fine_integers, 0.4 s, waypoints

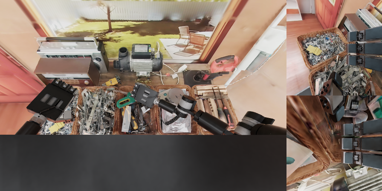R 450 -20 19, 38 -37 -85, -89 -41 -22, 17, tips -108 -71 126, -92 -90 120, -68 -108 122, -47 -128 116. L 281 348 255, -5 38 -92, 94 34 9, 41, tips -112 65 131, -107 111 131, -84 131 131, -61 150 124. Base. Head 0 63. Camera 42 0 864, 45 -1 -89, 0 -100 1
44992,-2047,1890,24239,-16536,8189,1652,-10787,-7083,12642,-9174,-8953,12023,-6827,-10801,12192,-4687,-12783,11593,28089,34817,25487,-16199,-23427,-4236,4109,-11167,6523,13120,-10708,11073,13051,-8407,13106,13116,-6116,15014,12399,0,0,0,-1,11000

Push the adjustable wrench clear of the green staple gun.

44987,-1796,1860,24145,-16527,8375,1654,-10696,-7083,12649,-9158,-8939,12059,-6776,-10730,12151,-4733,-12852,11629,28076,34826,25407,-16193,-23429,-4240,4026,-11251,6639,13018,-10680,11039,13045,-8396,13092,13114,-6094,14983,12396,-3,1,7,1,10968
